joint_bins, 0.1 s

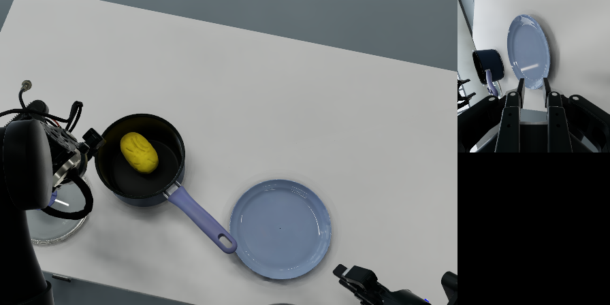R joints 62 -48 -35 111 -22 -17 20, 272 -127 100, 43 65 -63, -35 -52 -78, 28. L joints -113 22 82 -95 -41 1 8, 361 378 134, 20 16 -97, 83 -56 8, 81. Camera 78 39 1182, 33 7 -94, 20 -98 0

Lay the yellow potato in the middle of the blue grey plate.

130 125 127 131 127 129 127 82 130 122 121 131 121 133 129 237
